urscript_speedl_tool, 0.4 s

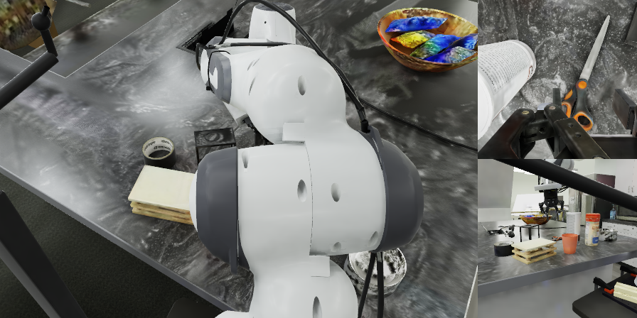R 63 718 686, -2 99 -10, -36 9 93, 54. Camera 856, 0 74 67, 100 -1 0

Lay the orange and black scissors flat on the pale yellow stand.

speedl(in_tool([-0.065, 0.012, 0.052, -0.01, -0.02, 0.35]), a=5)
rq_move(96)
